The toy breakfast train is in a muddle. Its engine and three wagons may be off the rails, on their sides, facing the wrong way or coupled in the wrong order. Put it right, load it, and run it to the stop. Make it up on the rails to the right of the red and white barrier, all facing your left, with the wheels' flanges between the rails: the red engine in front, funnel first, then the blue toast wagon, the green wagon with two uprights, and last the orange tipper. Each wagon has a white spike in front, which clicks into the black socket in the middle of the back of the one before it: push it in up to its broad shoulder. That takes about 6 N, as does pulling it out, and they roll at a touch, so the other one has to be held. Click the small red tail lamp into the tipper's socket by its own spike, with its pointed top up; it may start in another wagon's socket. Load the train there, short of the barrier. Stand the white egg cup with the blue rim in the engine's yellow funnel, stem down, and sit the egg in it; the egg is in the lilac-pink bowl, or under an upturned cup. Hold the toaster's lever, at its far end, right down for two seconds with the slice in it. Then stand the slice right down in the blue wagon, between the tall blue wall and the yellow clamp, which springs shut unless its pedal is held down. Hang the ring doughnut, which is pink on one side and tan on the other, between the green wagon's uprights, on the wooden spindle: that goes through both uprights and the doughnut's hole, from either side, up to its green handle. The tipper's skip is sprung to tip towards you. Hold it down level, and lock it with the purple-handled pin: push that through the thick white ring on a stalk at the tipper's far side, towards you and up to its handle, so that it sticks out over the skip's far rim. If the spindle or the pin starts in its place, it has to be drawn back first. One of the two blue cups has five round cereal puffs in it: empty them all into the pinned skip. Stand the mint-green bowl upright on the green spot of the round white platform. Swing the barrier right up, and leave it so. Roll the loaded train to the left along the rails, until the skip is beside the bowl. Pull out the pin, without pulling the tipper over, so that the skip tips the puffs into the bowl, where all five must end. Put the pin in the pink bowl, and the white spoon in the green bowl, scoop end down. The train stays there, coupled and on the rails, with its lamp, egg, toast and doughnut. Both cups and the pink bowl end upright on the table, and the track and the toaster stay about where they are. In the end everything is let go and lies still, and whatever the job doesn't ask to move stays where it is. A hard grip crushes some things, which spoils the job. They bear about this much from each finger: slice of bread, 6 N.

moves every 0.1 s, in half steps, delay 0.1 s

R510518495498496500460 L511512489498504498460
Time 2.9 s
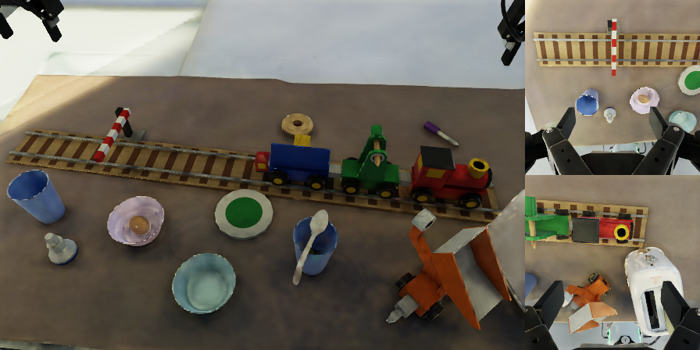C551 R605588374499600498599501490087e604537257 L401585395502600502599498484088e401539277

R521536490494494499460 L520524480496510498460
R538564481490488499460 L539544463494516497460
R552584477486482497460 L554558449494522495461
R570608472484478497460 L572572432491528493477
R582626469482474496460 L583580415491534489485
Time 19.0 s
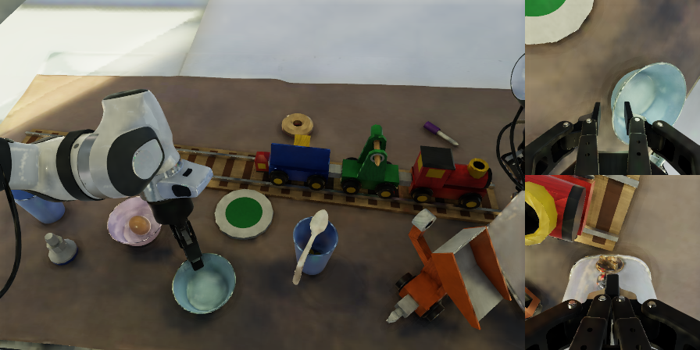C551 R627649361504597477599499514000e607540265 L464668333520592465545460420023e408538268

R496514496 L500498498500500500485
R496514496
R496514496
R496514496
R496514496
R496514496
R496514496
R496514496
R496514496
R496514496
R496514496
R496514496
R496514496
R496514496
R496514496
R496514496
R496498496 L498478500
R496480496 L500458500
R496462496 L506438528500488502497
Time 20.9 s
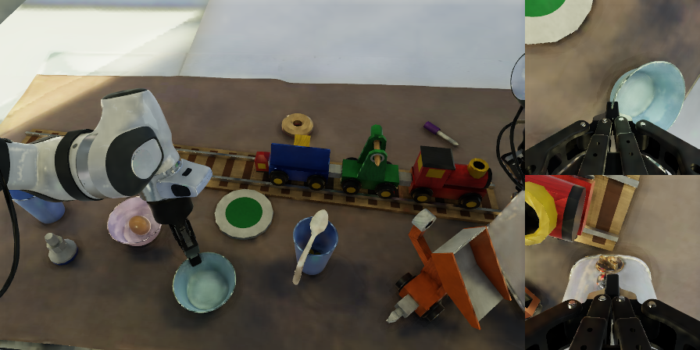C551 R627649361504597477599499514000e607540265 L464667333520592466545460420003e408537267

R496444496 L515426555500478502497
R496438496 L521440580498470504497
R495436494 L524462594498468504498
R495440492 L524484594496468504498
R493438489 L529500600492466503498
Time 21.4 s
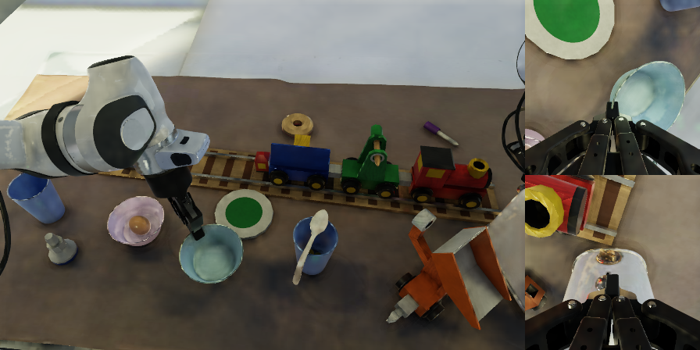C551 R627643362504597476599500514000e607540265 L467656342525593472556463426003e407537265

R493434485 L531510606492466503498
R492432483 L534514610492466501497
R475430492504502502500 L538516615492464499498
R456430500508504499500 L538516617494464499498
R446436507510506499500 L535516607494466499498
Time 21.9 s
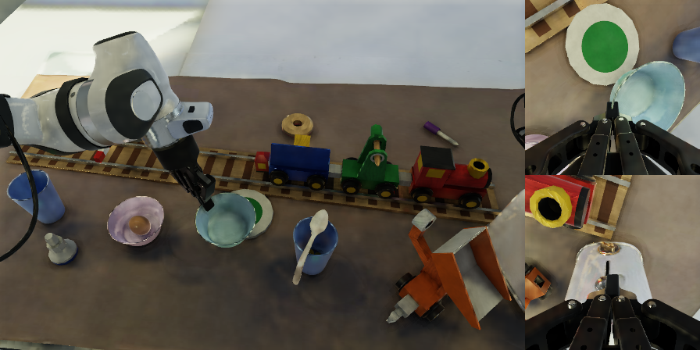C551 R627634363504597476599499513000e607539264 L471654358530593477570462440003e409539274

R429448514514508501500 L530528588494474499498
R418458521518510500500 L524540570494480499498
R410468526522512502500 L519550559494484501497
R404474532524514504500 L514554545494488501498
R402478533524514504500 L511552533496492500498
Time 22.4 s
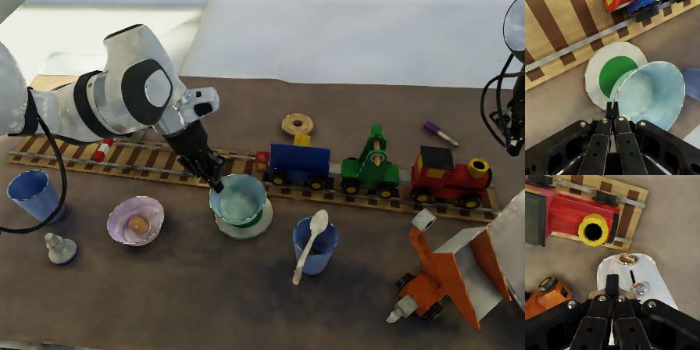C551 R614629370506598484600495508000e605539262 L474656369534592481577461450003e412541282

R404480530525514506500 L508550527496494500498
R406480530525514506500 L508546523
R406482530525514506500 L508542519
R408482530525514508500 L508540519
R408484530525514508500 L508534517
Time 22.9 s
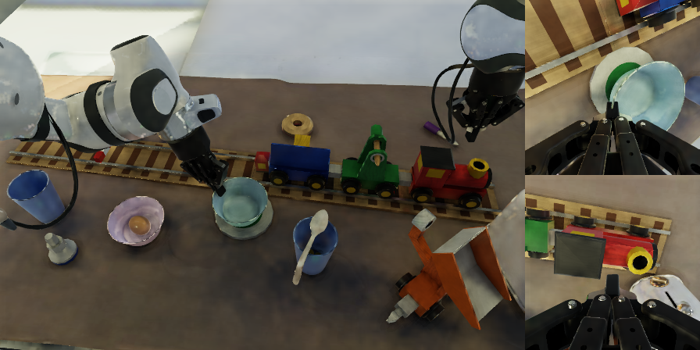C551 R597628378507600497600493499000e602539262 L475662371534592481579461453003e413543286

R408484532523514508500 L508528517
R411486534523514506500 L509524515
R438486523516510505500 L509522515
R446488523516510505500 L509522515
R454488526514508503500 L509522515
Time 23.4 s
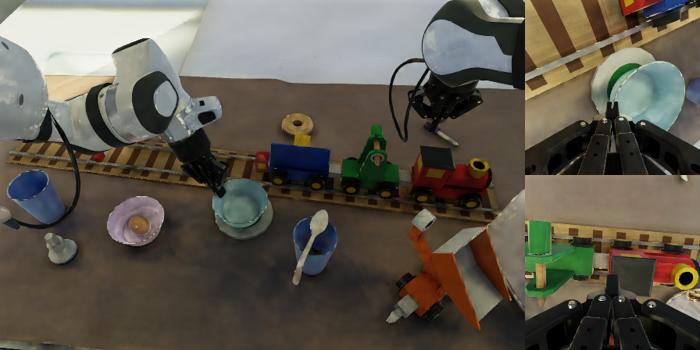C551 R581628385504600508600496491000e600539262 L474663371534592480579461453003e414543287

R456488526516508503500 L509522515
R458488526514508501500 L507520515
R466486523512506499500 L507516513
R472484521512504499500 L507508509
R478482520510504499500 L505502506
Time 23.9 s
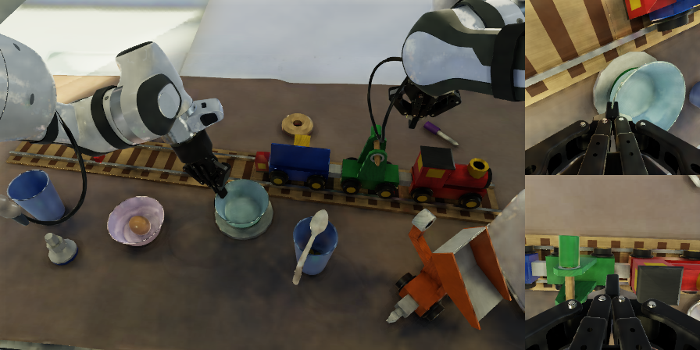C551 R573628388503599514599499486000e598539264 L475665372535592480579460454003e414544289

R482482520510504499500 L502502502
R483482517510504499500
R484482519510502499500
R483482517510502499500
R487482515508502499500
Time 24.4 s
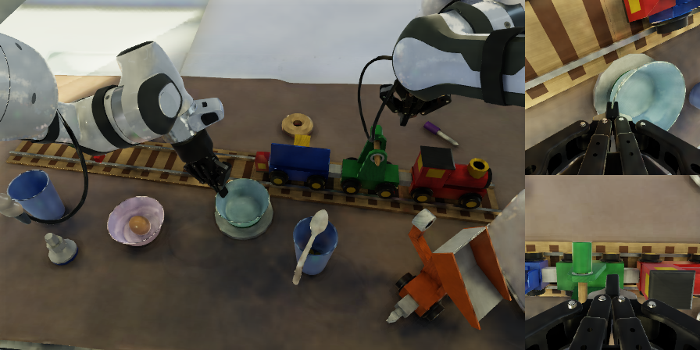C551 R569628390503598517599500484000e598540265 L475665373535592480579460454003e415544290

R493482513506502499500
R497482510506502499500
R499482510506500499500
R499484508506500499500
R499484508506500499500
R499484508
R499484508
R499484508
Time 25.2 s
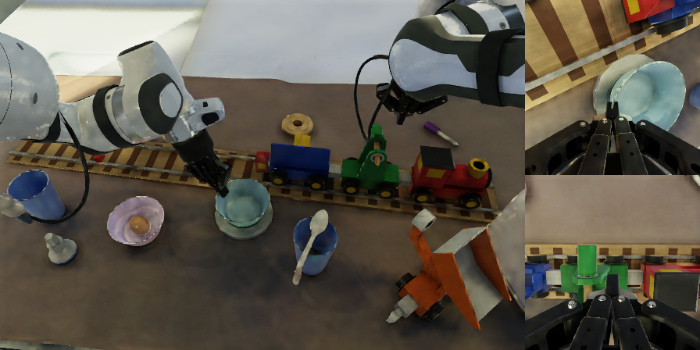C551 R568628391503598518599500484000e597540265 L476665373535592480579460453003e415545290

R501484506
R500488502
R502492500
R502494498
R504494498
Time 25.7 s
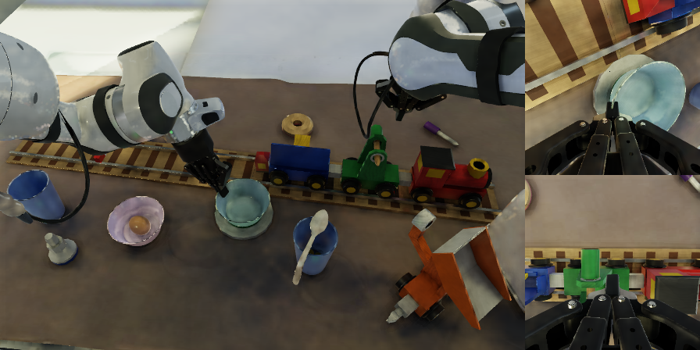C551 R568627392503598520599500484000e597540265 L476665373535592480579460453003e415545290

R504494498
R504494496
R504496496
R504496496
R504496496
R504496496
R504496496
R504496496
R504496496
R502496496
R502496496
R502496496
R502496496
R502498496
R502498496
R502500496
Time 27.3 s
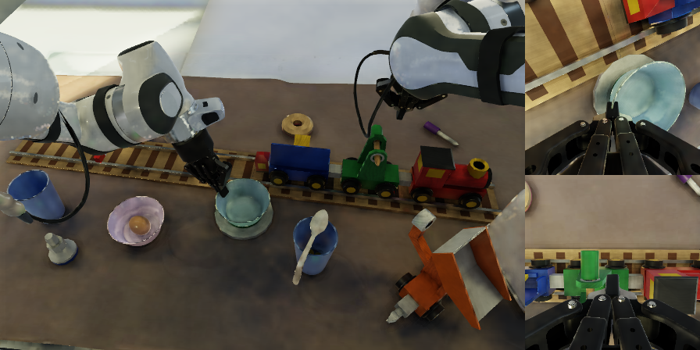C551 R568626392503598520599500484000e597540265 L476665373535592480579460453003e415545290

R502500496
R501502494
R488512499500500498540
R474520504500500498540
R459540512500500500540
R450556520498500500534
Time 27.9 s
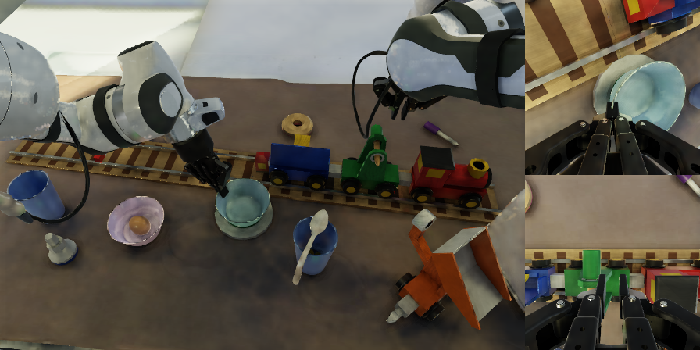C551 R567626392504598521599500483020e597540265 L476665373535592480579460453003e415545290

R460556524498500500522
R472562526498500502510
R484558527
R492548525
R496544520
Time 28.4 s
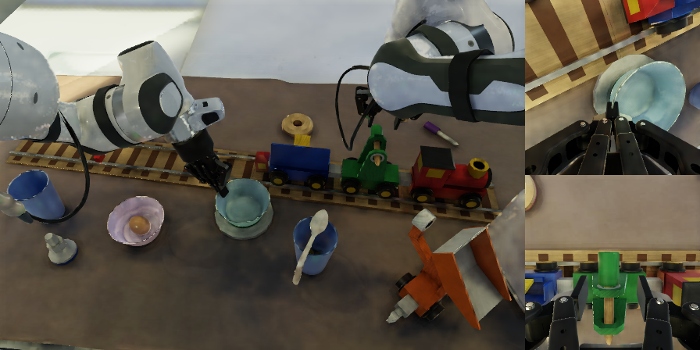C551 R561634394504598521599500483048e595541269 L476665373535592480579460453003e415545290

R498540518
R500538518
R499532516
R499532514
R501532514
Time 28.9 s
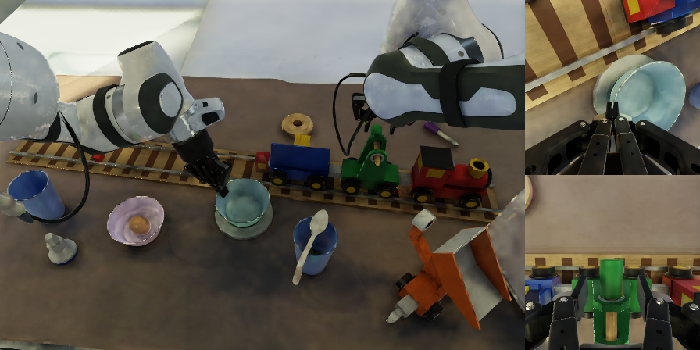C551 R561639395504598521599500484048e595543272 L476665373535592480579460453003e415545290

R501534514
R501534514
R501530512
R501524512
R501520510
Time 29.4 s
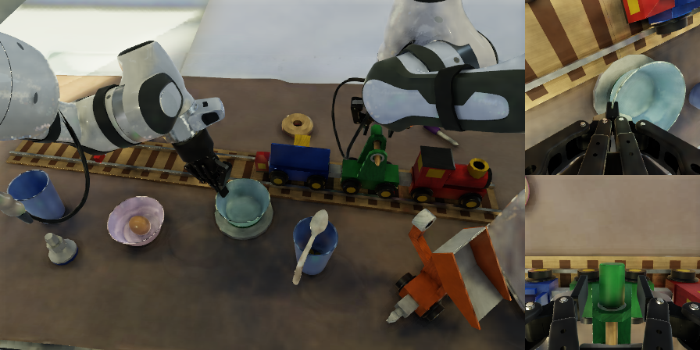C551 R561642396504598521599500484048e595543274 L476665373535592480579460453003e415545290

R501516510
R501516510
R501516510
R501516510
R501516510
R501514508
R501510508
R499504506
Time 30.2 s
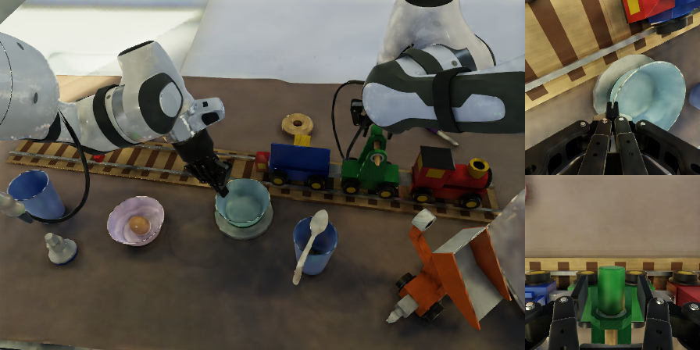C551 R561644397504598521599500483048e595544275 L476665373535592480579460453003e415545290

R498498504
R496496504
R496496504
R496496502
R496496502
R496496502
R496496502
R496496502
R496496502
R498496502
R498498502
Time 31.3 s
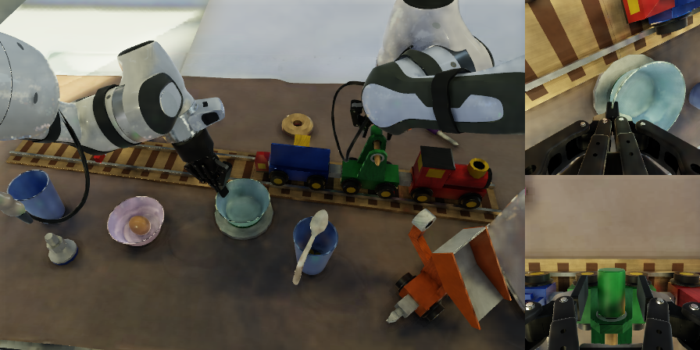C551 R561644397503598521599500483048e595544275 L476665373535592480579460453003e415545290

hold
hold
R500500500498500498460
R500500500498500498460
R500500500498500500460
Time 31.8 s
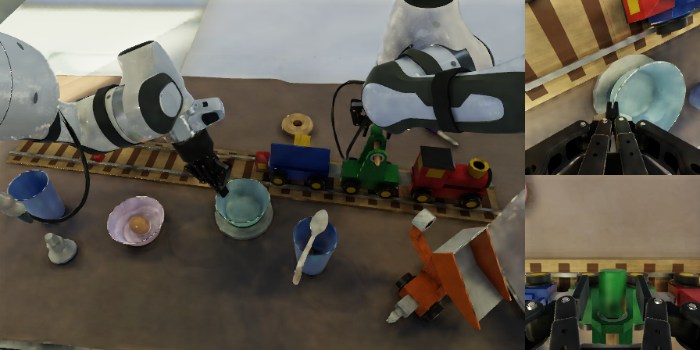C551 R561644397503598521599500483039e595544275 L476665373535592480579460453003e415545290

R500502500498500500469
R502502500498500500476
R500502500498500500476
R500502500498500500476
hold
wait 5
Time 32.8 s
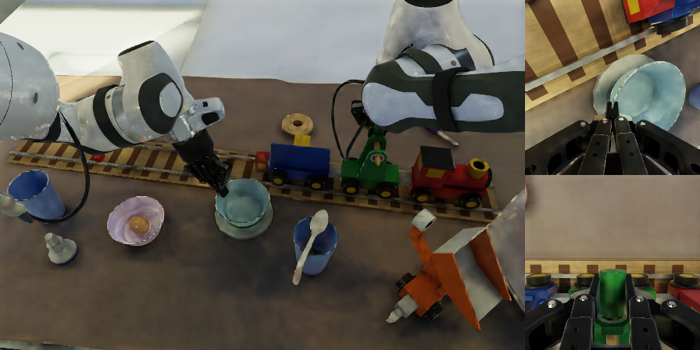C551 R561644398503598521599500483024e595544275 L476665373535592480579460453003e415545290

R500502496
R500502496
R500502496
R500502496
R500502496
R500502496
R500502496
R500502496
R500502496
R500502496
R500502496
R500502496
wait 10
R500500502
R501498508
R501498510
R502498518
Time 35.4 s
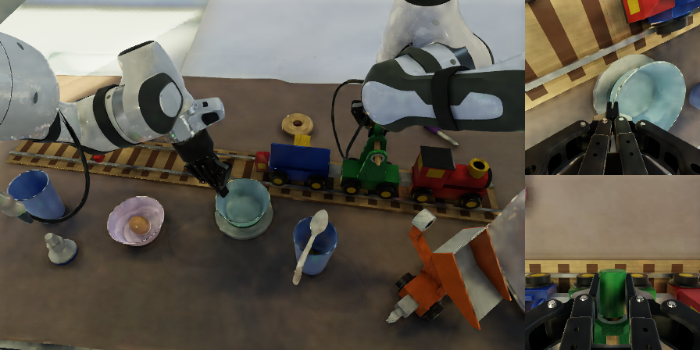C551 R561644397504598520599500483024e595544276 L476665373535592480579460453003e415545290

R502498524
R505498530
R505498534
R500500500500500500490
R500500500
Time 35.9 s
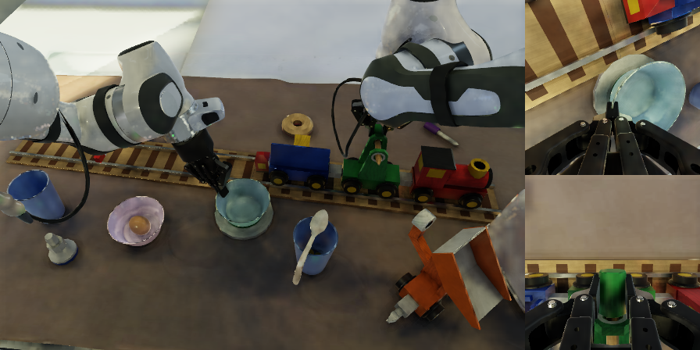C551 R561644398504598518599499483024e595545277 L476665373535592480579460453003e415545290

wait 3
R500498500
R498496500
R498494502504500502490
R498494504506500501490
R499494510506500501490
R499494516506500501490
R500494520506500501490
R502494526506500501490
R502494526506500501490
R502494526506500501490
R502494526506500501490
R502494526506500501490
R500494526506500501490
R500494522
R499494516
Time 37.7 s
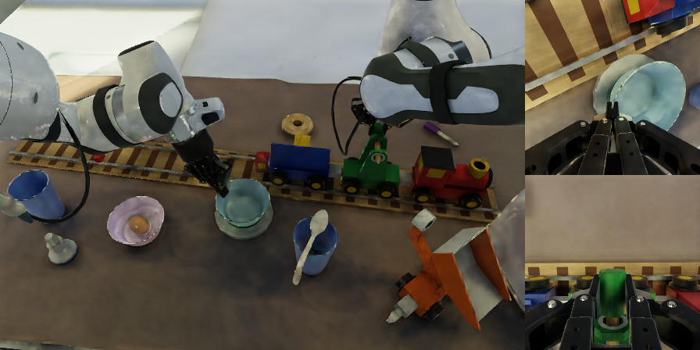C551 R562644399504598519599499483024e595545278 L476665373535592480579460453003e415545290

R499494512
R499494508
R501494508
R501494508
R501494508
R501494508
R501494508
R501494506
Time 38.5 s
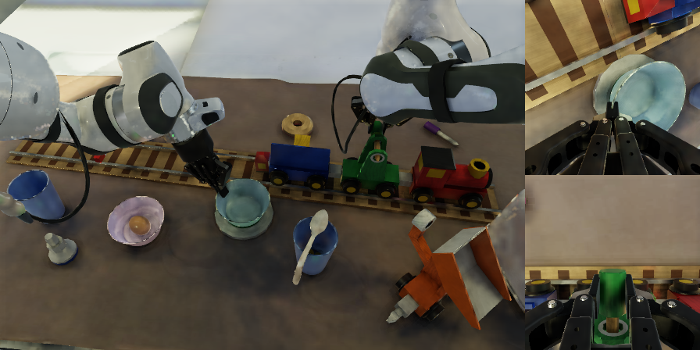C551 R562644401504598520599500483024e595546278 L476665373535592480579460453003e415545290

R500494500
R498494498
R498496496
R498496496
R498496496
R498496496
R498496496
R498496496
R498496496
R500496496
R500496496
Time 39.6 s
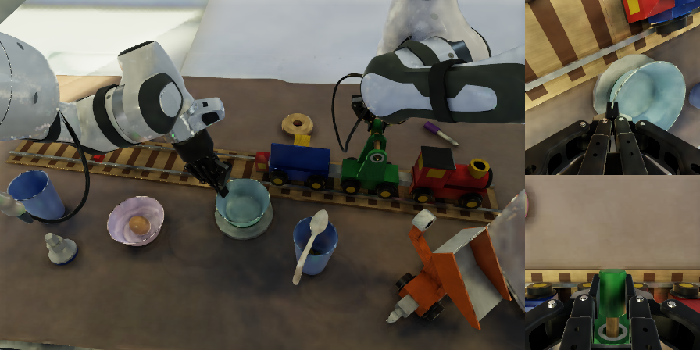C551 R562644402503598521599500483024e595546279 L476665373535592480579460453003e415545290

R502496496
R502496496
R502496496 L500502500500500500540
R502496496 L500502500500500500540
R502496496 L500502500500500500540
R502496496 L500498502500500500540
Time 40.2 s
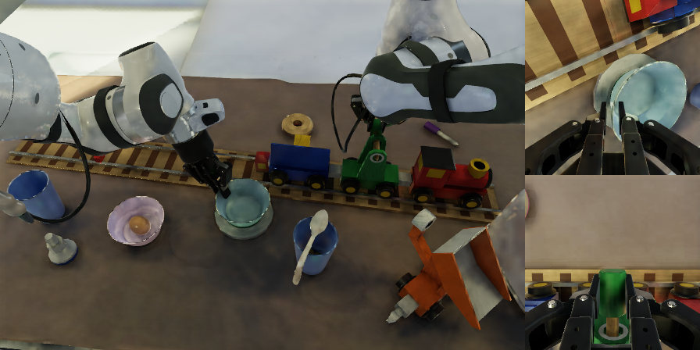C551 R561644402503598521599500483024e595546279 L476666373534592479579460454023e415545290

R502496496 L500492502502500500540
R504496496 L500488502502500500537
R504496496 L500488500502500500524
R504496496 L500488500502500500511
R504496496 L498488498
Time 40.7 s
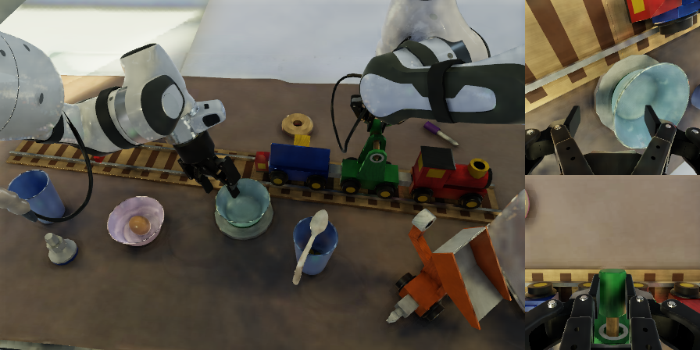C551 R561644402503598521599500483024e595546279 L476667373534592479579460454079e415545291

R504496496 L498490498
R504496496 L498490498
R504496496 L498490498
R504498496 L498490498
R504498496 L498490498
R504498496 L498490496
R505498506 L490470501
R505498516 L480450506
R508500523 L475422508502504500500
R507500530 L470402507504508500500
R505502536 L466394505506512501500
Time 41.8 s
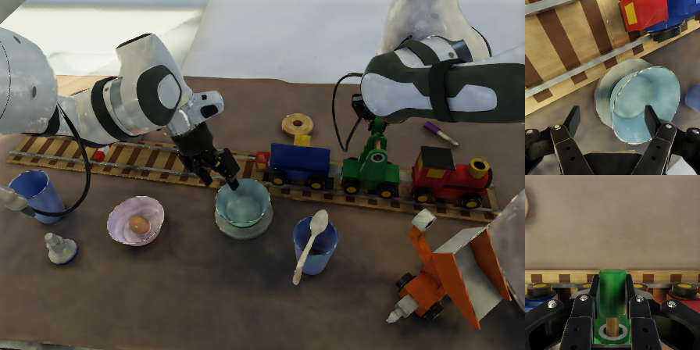C551 R562643402504598521599500483024e595546279 L476661375536591480578459453079e414545290

R504502544 L470394503510520501500
R502502552 L472396500514526503500
R503502558 L476400500516528503500
R503502554 L476426498512522505500
R502504552 L476426498512524505500
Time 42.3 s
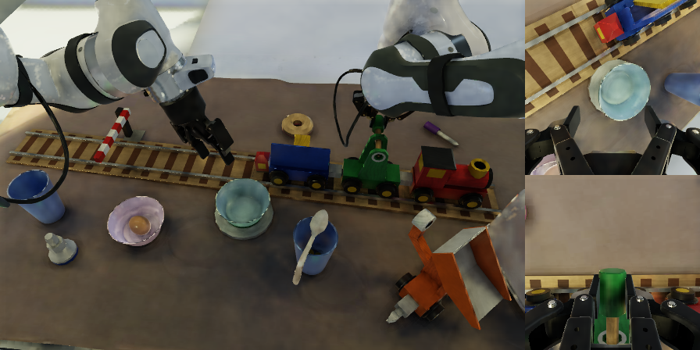C551 R563643405504598521598499482024e595547281 L475642378537591482571460442079e412542284

R502506552 L476424498513526507500
R502508552 L478412502515530507500
R502508548 L478430500513524507500
R502510548 L478426500512524505500
R502514548 L478422500514526505500
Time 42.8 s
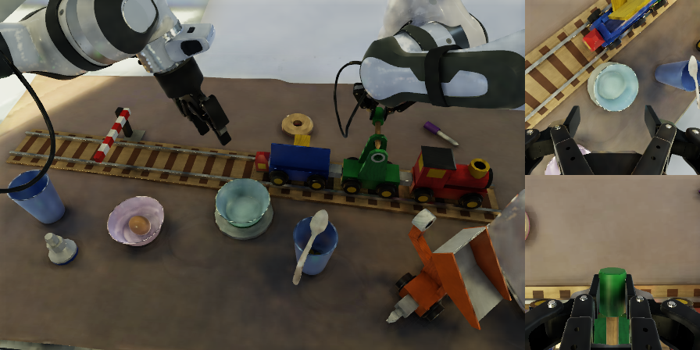C551 R564642410504598521598500482024e594549284 L476628379536592484560464429079e410540280

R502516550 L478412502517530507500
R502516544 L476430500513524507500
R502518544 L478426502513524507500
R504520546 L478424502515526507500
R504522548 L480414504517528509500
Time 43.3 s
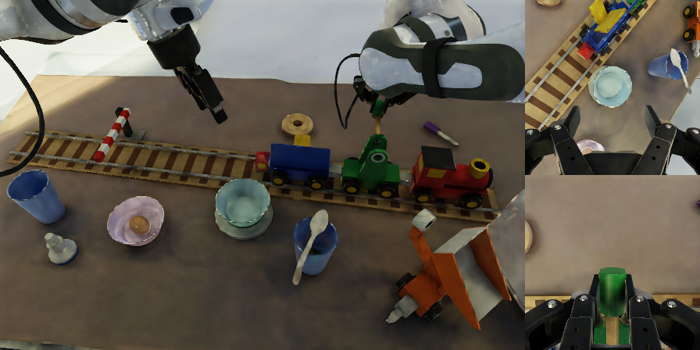C551 R564640414504597522598500482024e594551287 L477613380535593485547469417079e410540278

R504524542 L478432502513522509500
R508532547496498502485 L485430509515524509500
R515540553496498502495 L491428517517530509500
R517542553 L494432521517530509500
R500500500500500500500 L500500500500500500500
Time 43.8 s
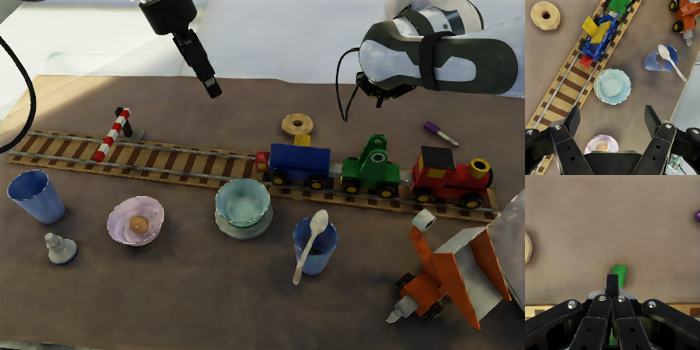C551 R566641419505597522598499482000e594554290 L477598381534593488532477408079e410540278

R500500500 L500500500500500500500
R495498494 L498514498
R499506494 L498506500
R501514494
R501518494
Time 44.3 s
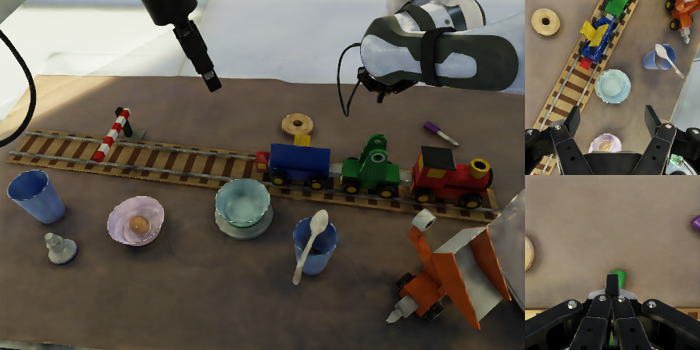C551 R566639421505597523598500483000e594554291 L478597381533594488530478407079e410540278

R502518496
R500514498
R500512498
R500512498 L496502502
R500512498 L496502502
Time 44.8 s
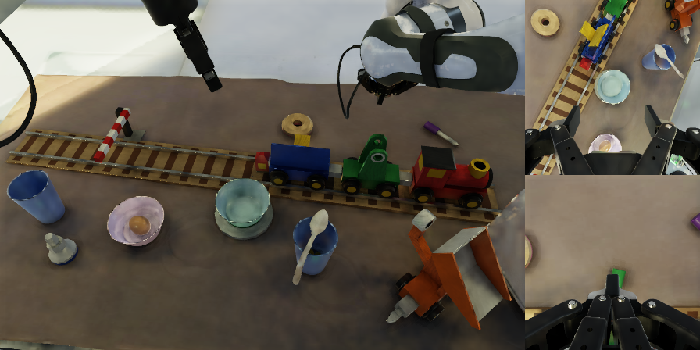C551 R567639420505597523598499483000e594554291 L478597381533594488530478407079e410540278

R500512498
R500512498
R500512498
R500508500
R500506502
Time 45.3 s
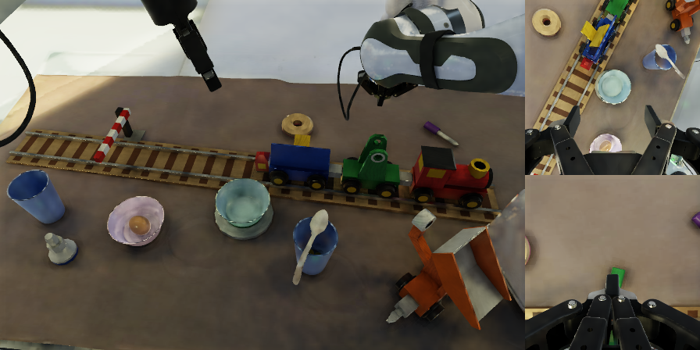C551 R567640420505597522598499483000e594554291 L478597381533594488530478407079e410540278

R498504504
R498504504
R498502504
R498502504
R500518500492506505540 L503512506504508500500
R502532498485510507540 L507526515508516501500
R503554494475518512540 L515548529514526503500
